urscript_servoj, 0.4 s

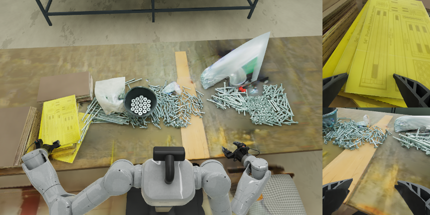R joints -131 -74 150 -122 10 28 71, 257 -407 148, 75 32 -58, 39 -92 0, 79. L joints 141 -36 -151 -76 -52 43 -28, 251 727 130, 64 22 -74, 41 -91 9, 78. Camera -180 40 1300, 53 -1 -85, 1 -100 2
servoj([-2.2831, -1.3001, 2.6173, -2.1251, 0.1714, 0.4913, 1.2395]) # right
rq_move(0) # right
servoj([2.4591, -0.6368, -2.6320, -1.3285, -0.9106, 0.7466, -0.4873]) # left
rq_move(2) # left

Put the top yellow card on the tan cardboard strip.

servoj([2.6408, -0.9755, -2.6720, -1.7157, -0.6306, 0.3265, -0.4489]) # left
rq_move(52) # left
